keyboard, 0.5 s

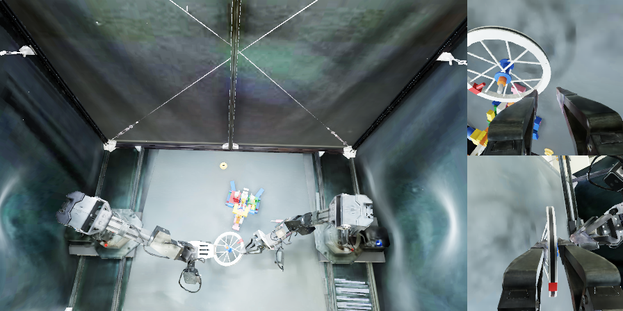R 68 1171 130, -84 30 -46, -40 -90 15, 9. L -68 1171 145, 41 90 12, -91 41 4, 21. Camera 1269, 2 90 43, 100 -3 0

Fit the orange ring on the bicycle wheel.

R> x9 L> a3 r2 w12
